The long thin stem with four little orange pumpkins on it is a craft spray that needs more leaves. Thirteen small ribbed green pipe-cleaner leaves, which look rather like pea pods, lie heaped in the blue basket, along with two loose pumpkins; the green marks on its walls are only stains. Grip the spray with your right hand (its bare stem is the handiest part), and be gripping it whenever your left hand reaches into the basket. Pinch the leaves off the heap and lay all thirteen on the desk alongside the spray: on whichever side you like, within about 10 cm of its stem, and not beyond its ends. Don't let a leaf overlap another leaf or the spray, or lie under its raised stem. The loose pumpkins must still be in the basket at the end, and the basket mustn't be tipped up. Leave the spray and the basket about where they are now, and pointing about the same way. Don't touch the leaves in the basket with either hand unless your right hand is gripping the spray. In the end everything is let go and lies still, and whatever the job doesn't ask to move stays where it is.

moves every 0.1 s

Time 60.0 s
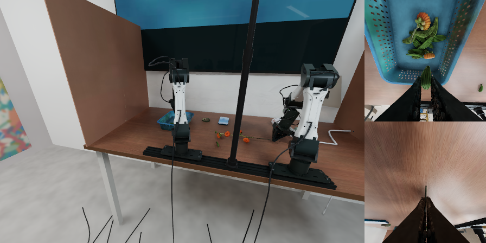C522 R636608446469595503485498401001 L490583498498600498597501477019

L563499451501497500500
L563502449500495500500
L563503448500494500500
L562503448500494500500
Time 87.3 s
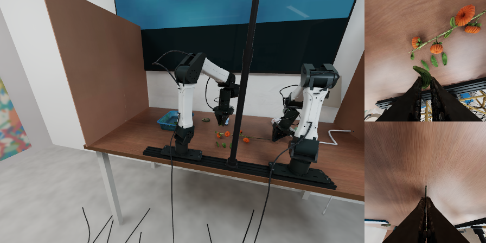C522 R636608446469595503485498401001 L559581444499600502582502443017

L555518460497479502500
L551525463497480503500
L535539472497482504500
L522549480497484504500
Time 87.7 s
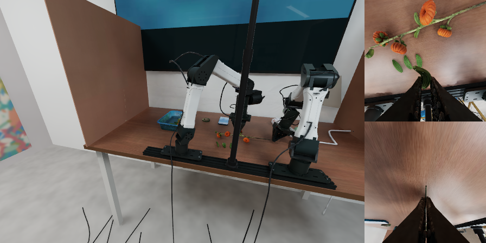C522 R636608446469595503485498401001 L577588433502600502589499455017

L506551489497487504500
L493554492497490507500
L484551493496493509500
L483546494497496509500
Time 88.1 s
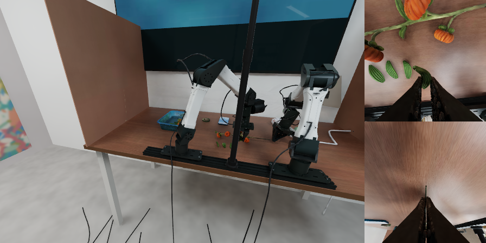C522 R636608446469595503485498401001 L581599433504600502593497464017

L483537494497498508500
L484531495497499508500
L484524495497499508500
L484521495497500508500
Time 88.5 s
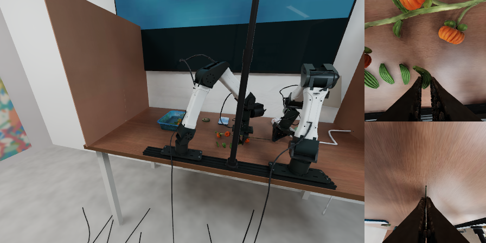C522 R636608446469595503485498401001 L581604433503600502594498465017

L484519495497500507500
L484519495497500507500
L484520495497500507514
L484519495497500507512
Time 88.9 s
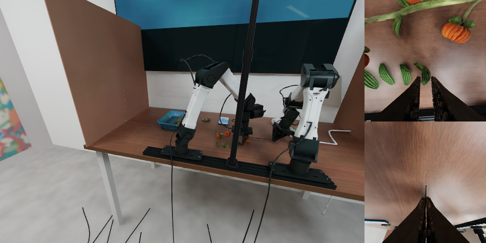C522 R636608446469595503485498401001 L579606432500600501594500465026

L487516496498500506506
L493508497499500503500
L497503499
hold
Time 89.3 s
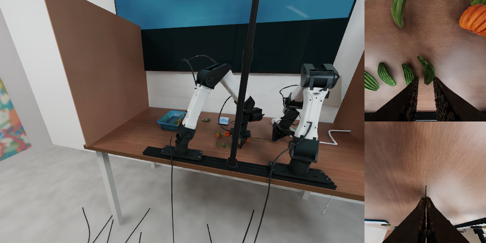C522 R636608446469595503485498401001 L577608431497600500594503465029

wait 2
L500494500
L500488500
L502473501
L505457501500498498500
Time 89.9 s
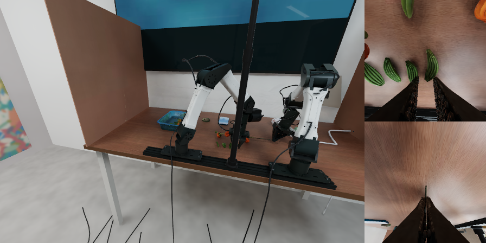C522 R636608446469595503485498401001 L573607430490600498593508465029

L504437510502489494500
L501423518503479491500
L481434533504471491500
L464453547505466491500
